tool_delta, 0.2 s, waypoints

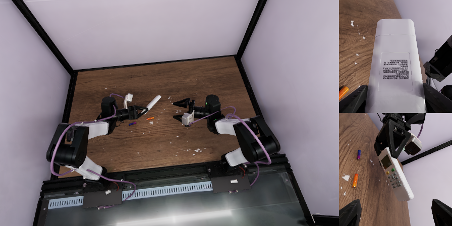R 13 761 425, -97 13 19, -2 -88 47, 74. L -150 798 449, 90 27 36, 41 -82 -41, 53. Camera 921, -2 88 48, 100 2 0

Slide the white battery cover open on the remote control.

R516472499512495527501 L478480485509489525459
